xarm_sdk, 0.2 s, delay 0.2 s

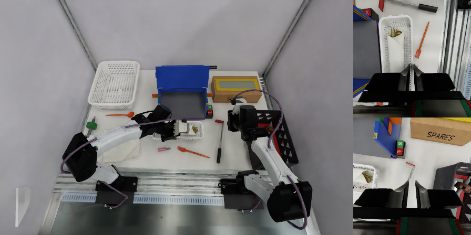R 290 -257 139, 75 14 -65, 18 -98 0, 18. L 210 22 121, 9 -68 -73, -100 -4 -8, 7. Camera -171 2 960, 51 2 -86, 3 -100 0
right.set_servo_cartesian([290.2, -256.7, 139.1, 180.0, -49.5, 10.6])
right.set_gripper_position(180)
left.set_servo_cartesian([210.5, 22.2, 120.8, -174.0, -43.0, -91.6])
left.set_gripper_position(65)

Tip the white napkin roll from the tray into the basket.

right.set_servo_cartesian([290.2, -256.7, 139.0, 180.0, -49.4, 10.6])
right.set_gripper_position(170)
left.set_servo_cartesian([227.9, 105.4, 218.1, -173.3, -38.9, -72.1])
left.set_gripper_position(0)
